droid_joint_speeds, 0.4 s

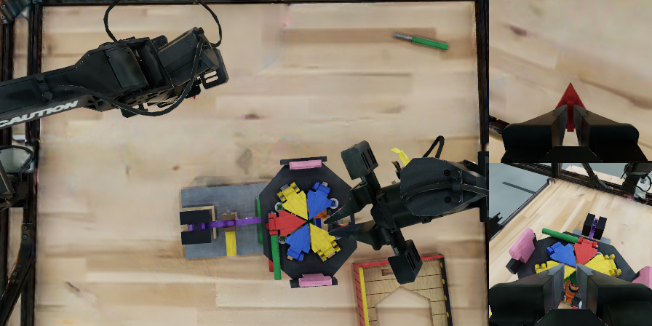R joints 0 65 47 -18 -18 163, -52 -108 221, -31 76 -57, 91 40 5, 13. L joints 26 105 70 -42 -7 -80, 183 126 75, 20 -17 -96, -27 94 -22, 7. Camera 3 -4 870, 5 3 -100, 0 -100 -3

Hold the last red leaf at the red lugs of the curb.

[0.00, 0.00, 0.00, 0.00, 0.00, 0.00, 0.84, -0.19, -0.05, -0.03, 0.14, -0.34, 0.43, 1.00]
